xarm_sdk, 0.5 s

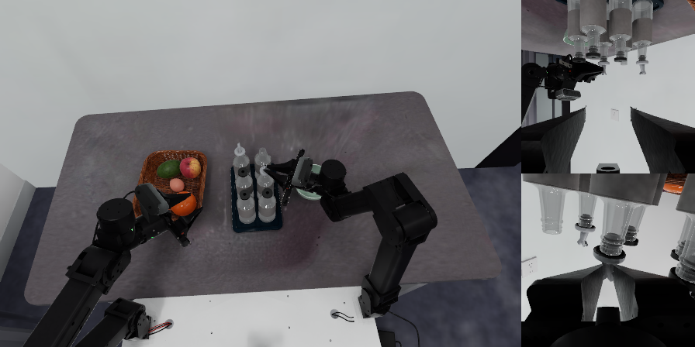R 365 -66 175, 43 91 0, -89 42 -17, 10. L 238 131 250, 57 -74 -34, 79 61 0, 50. Camera -93 -15 920, 51 -3 -86, -9 -100 -1
right.set_servo_cartesian([364.9, -66.4, 175.1, -89.5, 80.4, -24.6])
right.set_gripper_position(101)
left.set_servo_cartesian([238.4, 131.4, 250.1, 179.6, 70.0, 127.3])
left.set_gripper_position(483)

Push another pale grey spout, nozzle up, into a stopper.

right.set_servo_cartesian([364.5, -67.0, 176.0, -92.9, 80.5, -28.0])
right.set_gripper_position(427)
left.set_servo_cartesian([238.2, 131.2, 249.9, 179.8, 70.0, 127.4])
left.set_gripper_position(484)
